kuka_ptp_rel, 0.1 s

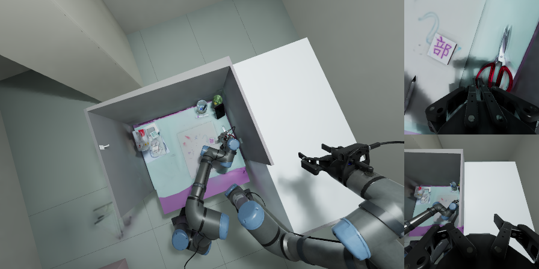R joints 23 -88 27 -42 -64 -64, 368 -485 724, 48 -2 -88, -1 -100 2, 87. L joints -129 -132 -79 -56 94 -56, 494 -291 15, 7 2 -100, 28 -96 0, 9. Camera 516 -109 1331, 9 -2 -100, -35 -93 -1

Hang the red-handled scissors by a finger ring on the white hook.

L: PTP_REL {A1 0.06, A2 0.51, A3 0.14, A4 -0.64, A5 -0.03, A6 0.05}
L: GRIP(0.0)
